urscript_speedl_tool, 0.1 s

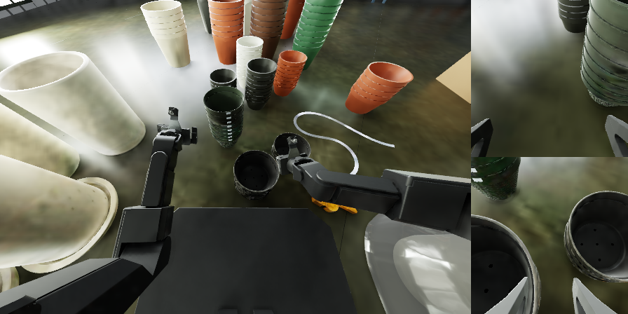R 198 494 280, -14 71 69, 98 -2 22, 40. L -235 438 396, -6 52 85, 99 14 -1, 99. Base. Camera 768, -1 86 50, 100 1 0

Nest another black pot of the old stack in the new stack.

speedl(in_tool([-0.011, -0.027, -0.012, -0.02, -0.02, -0.02]), a=5) # right
rq_move(149) # right
speedl(in_tool([0.000, 0.000, 0.000, 0.00, 0.00, 0.00]), a=5) # left
rq_move(2) # left
set_base([0.000, 0.000, 0.00])
